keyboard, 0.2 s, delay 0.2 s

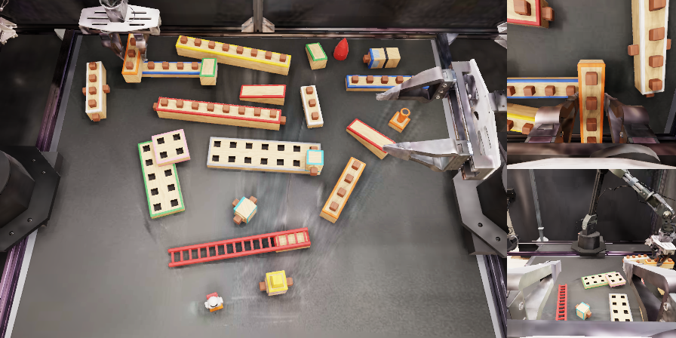R 170 430 260, -100 5 2, 2 0 100, 68. L -255 682 573, 0 100 -2, -100 0 1, 31. Camera 729, 0 91 41, 100 0 0

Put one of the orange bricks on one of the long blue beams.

L> f3 s1 j1 x31
